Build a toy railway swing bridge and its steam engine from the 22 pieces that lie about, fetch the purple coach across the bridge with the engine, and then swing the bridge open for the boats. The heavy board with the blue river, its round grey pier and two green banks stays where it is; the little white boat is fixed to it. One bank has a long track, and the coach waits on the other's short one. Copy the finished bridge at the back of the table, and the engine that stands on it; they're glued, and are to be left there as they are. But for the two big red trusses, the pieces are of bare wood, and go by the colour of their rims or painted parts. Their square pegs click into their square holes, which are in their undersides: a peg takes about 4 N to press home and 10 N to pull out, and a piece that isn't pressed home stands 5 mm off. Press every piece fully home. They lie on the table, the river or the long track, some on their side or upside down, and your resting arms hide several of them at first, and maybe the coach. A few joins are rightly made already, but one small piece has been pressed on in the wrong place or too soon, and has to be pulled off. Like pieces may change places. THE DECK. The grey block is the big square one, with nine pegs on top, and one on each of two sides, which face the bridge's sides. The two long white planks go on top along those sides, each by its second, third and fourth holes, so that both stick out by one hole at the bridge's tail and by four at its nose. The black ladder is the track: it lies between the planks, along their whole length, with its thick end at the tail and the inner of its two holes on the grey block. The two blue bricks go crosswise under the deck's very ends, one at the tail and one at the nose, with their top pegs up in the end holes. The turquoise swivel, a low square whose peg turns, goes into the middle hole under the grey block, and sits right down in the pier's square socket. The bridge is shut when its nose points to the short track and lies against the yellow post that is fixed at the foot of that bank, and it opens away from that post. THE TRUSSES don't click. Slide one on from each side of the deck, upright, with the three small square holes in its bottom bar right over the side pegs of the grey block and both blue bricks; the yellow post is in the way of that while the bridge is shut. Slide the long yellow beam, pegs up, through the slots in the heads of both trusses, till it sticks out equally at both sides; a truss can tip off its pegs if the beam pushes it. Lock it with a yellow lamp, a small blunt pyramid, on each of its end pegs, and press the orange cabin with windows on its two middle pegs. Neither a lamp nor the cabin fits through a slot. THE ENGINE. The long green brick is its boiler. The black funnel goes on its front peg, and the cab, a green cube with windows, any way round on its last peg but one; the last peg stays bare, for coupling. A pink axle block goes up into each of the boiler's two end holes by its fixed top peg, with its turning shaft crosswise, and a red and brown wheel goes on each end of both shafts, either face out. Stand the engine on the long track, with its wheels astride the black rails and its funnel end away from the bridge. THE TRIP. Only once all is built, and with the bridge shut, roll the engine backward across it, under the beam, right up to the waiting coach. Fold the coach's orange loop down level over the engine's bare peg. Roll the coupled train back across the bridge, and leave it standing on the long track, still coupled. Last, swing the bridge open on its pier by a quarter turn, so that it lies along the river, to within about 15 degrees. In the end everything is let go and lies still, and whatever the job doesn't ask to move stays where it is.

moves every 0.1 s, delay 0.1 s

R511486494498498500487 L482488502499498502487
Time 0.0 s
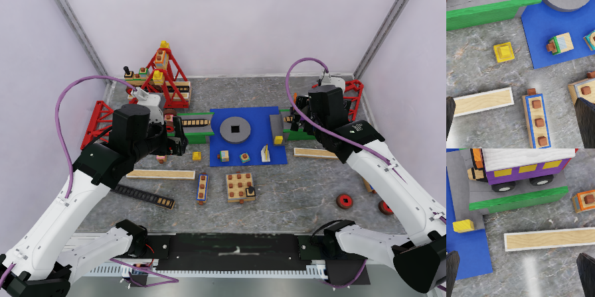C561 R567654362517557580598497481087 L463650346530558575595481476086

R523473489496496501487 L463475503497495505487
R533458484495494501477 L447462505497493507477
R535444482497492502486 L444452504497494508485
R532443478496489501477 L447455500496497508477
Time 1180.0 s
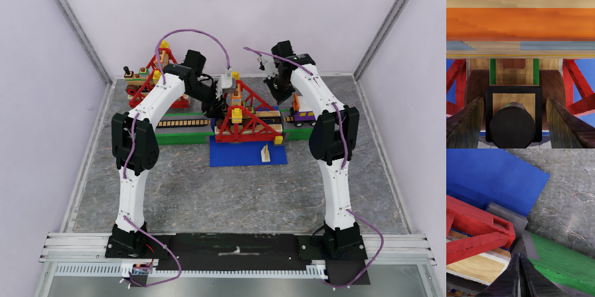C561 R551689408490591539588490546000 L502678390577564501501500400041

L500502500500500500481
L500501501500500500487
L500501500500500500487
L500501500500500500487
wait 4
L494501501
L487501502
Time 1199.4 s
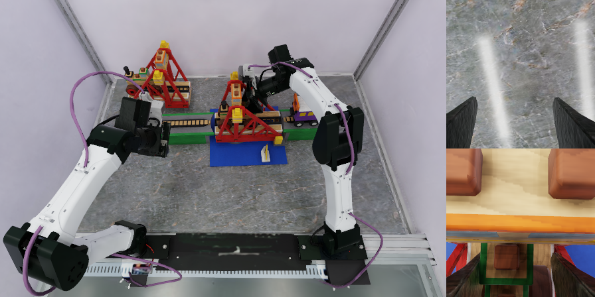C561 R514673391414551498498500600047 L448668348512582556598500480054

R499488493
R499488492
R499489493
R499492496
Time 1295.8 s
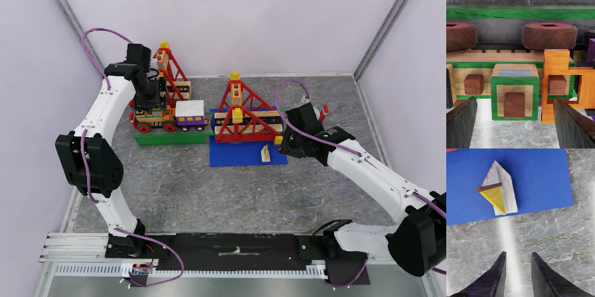C561 R547679351491581559593527477012 L440667389500587549600500501055

R476513521505527518492 L503476491
R475513521505527518500 L503490491
R475513520505526519500 L503491492
R476513520506526519500 L504490496
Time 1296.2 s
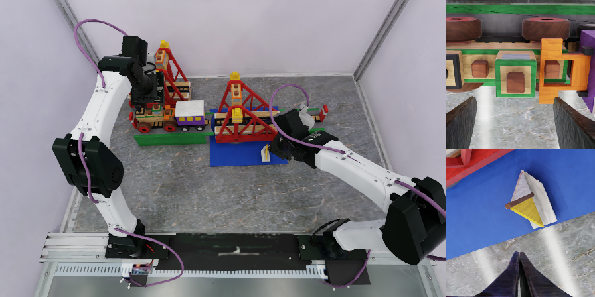C561 R539684355492578561581541458000 L440662388500587549600500502055

R477512520506526519500 L504489497
R485507517506520514500 L503489499
R486506516505519514500 L502491500
R489504515505517513500 L502494499
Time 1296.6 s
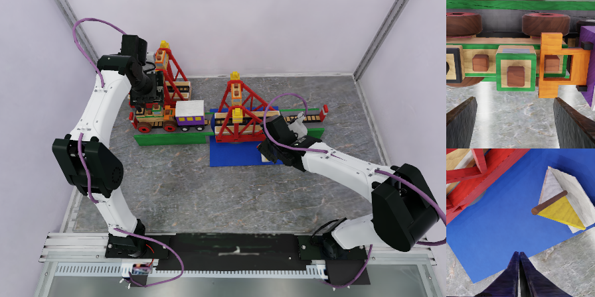C561 R531688358492576564565553445000 L440661387500587549600499502055

R488506514505517512500 L502497499
R492507510503513508500 L501497499
R494506509503512507500 L500498500
R496504509503510506500
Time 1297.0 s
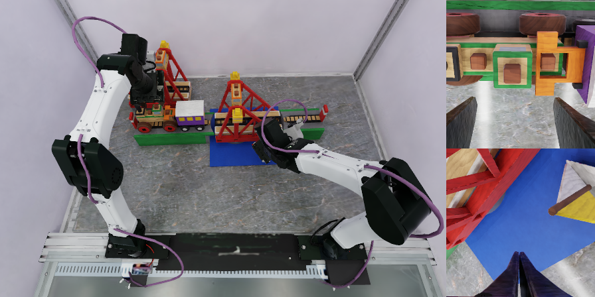C561 R527690361492574567552560439000 L441660387500587549600499502055

R496504509503510506500
R496506507503509506500
R496506507503509506500
R496507507503509505500
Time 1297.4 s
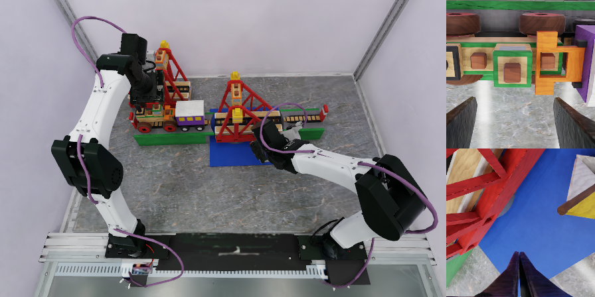C561 R525691362492573568543564437000 L441659387500587549600499502055

R498505506503508504500
R501504505502506502500
R503502504502505501500
R504501504502504500500
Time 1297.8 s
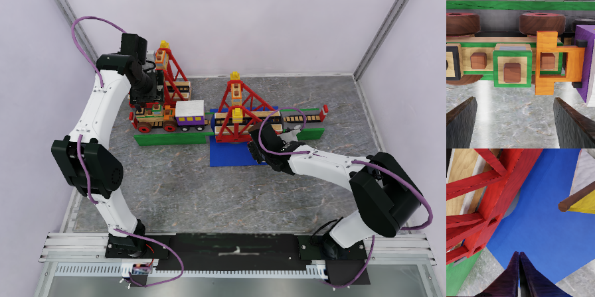C561 R523692363491572569537567435000 L441659387500587549600499502055

R505502504502503499500
R505502503502503498500
R504503502501502498500
R503503501
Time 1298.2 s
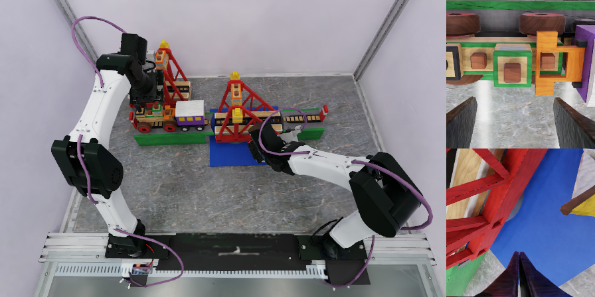C561 R523692364493571570536568436000 L441659387500587549600499502055

R502502500
hold
hold
hold
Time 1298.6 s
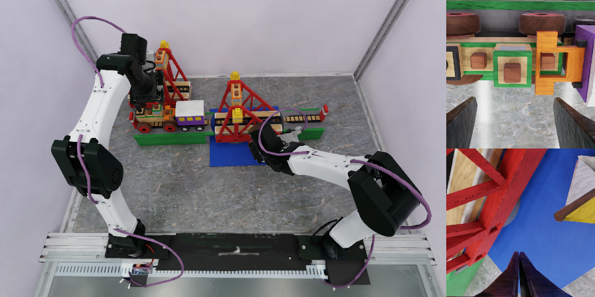C561 R524693364494571570536567435000 L441659387500587549600499502055

hold
R508489503500501500500
R517479505499501500500
R528474509498502499500
R535469511498502499500
R533472512
R528480509498498500500
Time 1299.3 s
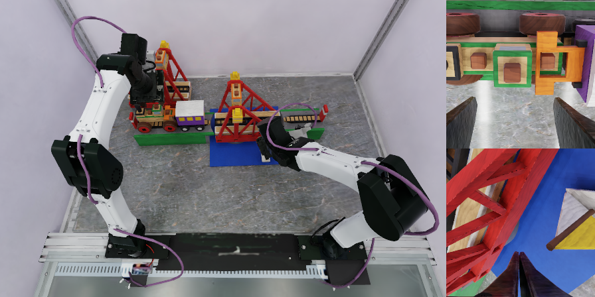C561 R533689367500572570533566432000 L441659387500587549600499502055

R522488505497497500500
R516493505497496500500
R510493505498496501500
R506493506499496501500
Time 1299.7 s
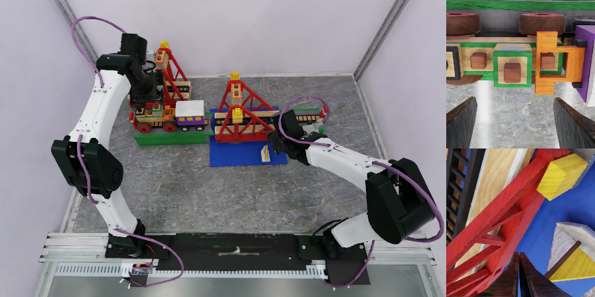C561 R542688369503574568532563430000 L441659387500587549600499502055

R504493506500496502500
R500495507500495502500
R498497508501496502500
R496498509501496502500
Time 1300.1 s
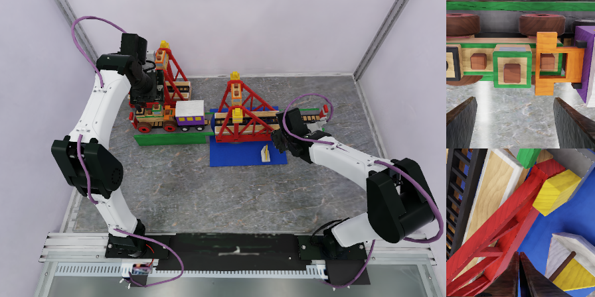C561 R544689370503574567532563429000 L441659387500587550600499502055

R495501510501496502500
R496500509500496502500
R496497508501496502500
R496494506501496502500
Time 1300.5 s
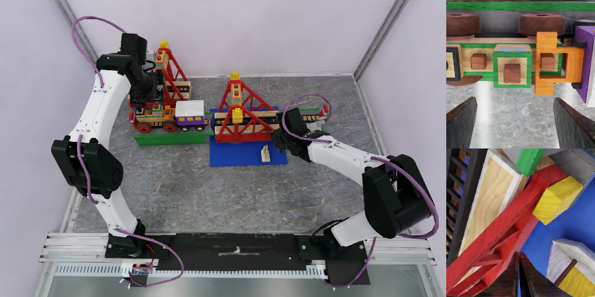C561 R544691372503575566533562429000 L441659387500587550600499502055

R495492505502497502500
R495493505501497502500
R496493505501497502500
R496493505501497502500
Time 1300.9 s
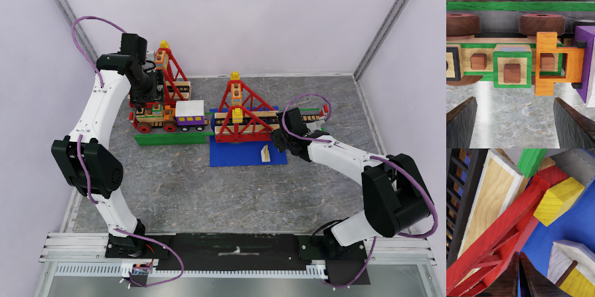C561 R544691372502575567533562429000 L441659387500587550600499502055

R497493505
R497495504
R498497502
hold
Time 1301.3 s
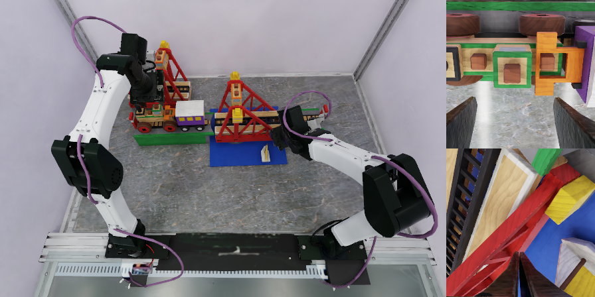C561 R543689373499574567534564431000 L441659387500587550600499502055

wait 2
R501499503
R501498506
R502498508
R503500508500499499500
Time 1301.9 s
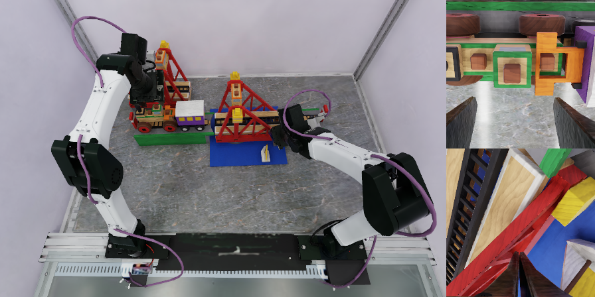C561 R543689374499574568534564431000 L441659387500587550600499502055

R504501508500497499500
R505501509500496499500
R505499512501495500500
R505497515502494500500
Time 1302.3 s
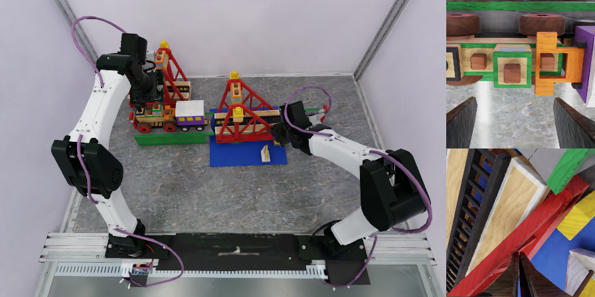C561 R544689377498574567536563431000 L441659387500587550600499502055

R504495518503493500500
R504493520503492500500
R503493522504491500500
R502492523504491501500
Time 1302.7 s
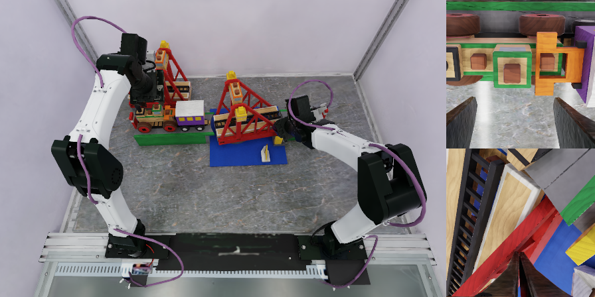C561 R547689382494574567539563433000 L441659387500587550600499502055

R501493523504490501500
R500493523504490501500
R499493523504490501500
R498494522504490501500
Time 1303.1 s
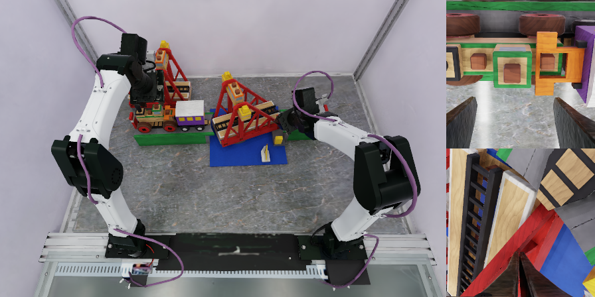C561 R549688388489573567544564437000 L441659387500587550600499502055

R496494522504490501500
R495494522504490501500
R494494523503490501500
R494494523503490501500
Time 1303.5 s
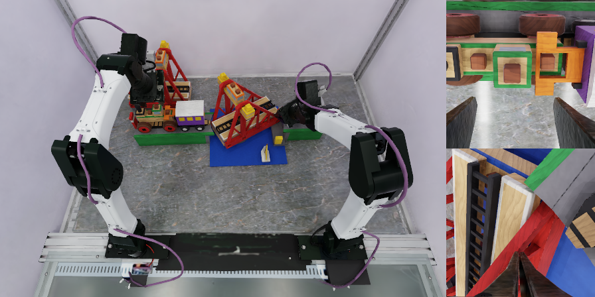C561 R549688395483572568548566442000 L441659387500587550600499502055

R493495521503490501500
R492497518502490501500
R491500516501490500500
R490500516501489500500
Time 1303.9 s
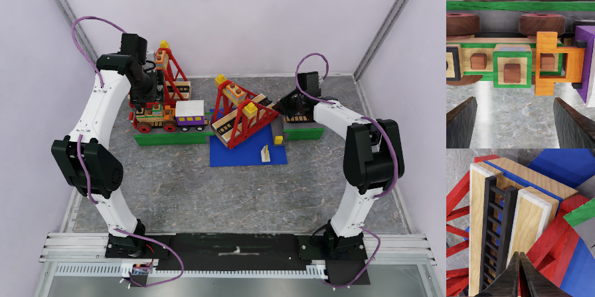C561 R547686404477569569552569449000 L441659387500587550600499502055

R489501514500489500500
R488502513499490501500
R486503511499490501500
R484504510499490501500
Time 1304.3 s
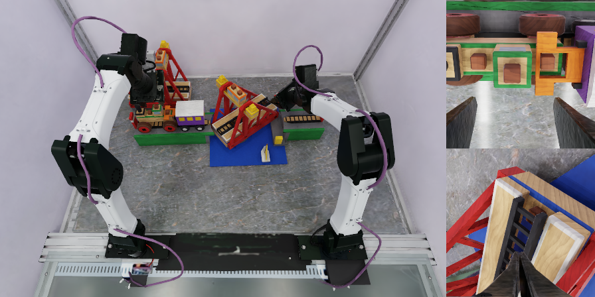C561 R545686411471567569556570456000 L441659387500587550600499502055

R483504508499489500500
R482503509499489500500
R481502508499489501500
R481503508498490501500
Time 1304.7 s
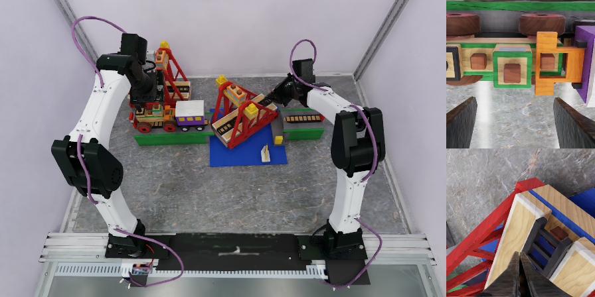C561 R541686416465566567560571462000 L441659387500587550600499502055

R480504506498490501500
R478504505498489501500
R477505502498489501500
R476506500498490501500
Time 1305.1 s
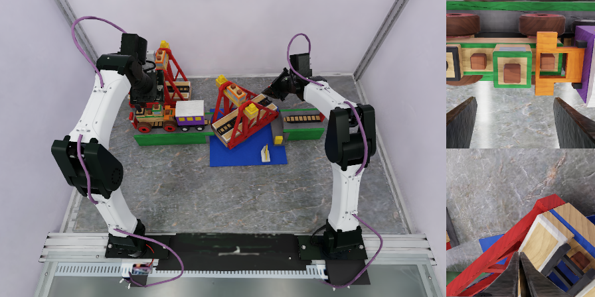C561 R538686422460564565562572467000 L441659387500587550600499502055

R477506498498490501500
R478505497498491501500
R480504497498492501500
R481503496498493501500
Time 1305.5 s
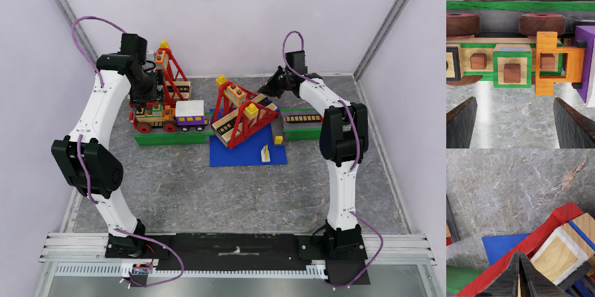C561 R534687424455564563563572472000 L441659387500587550600499502055

R484503495498494501500
R484503494497494501500
R484503495497494500500
R483503496498494501500
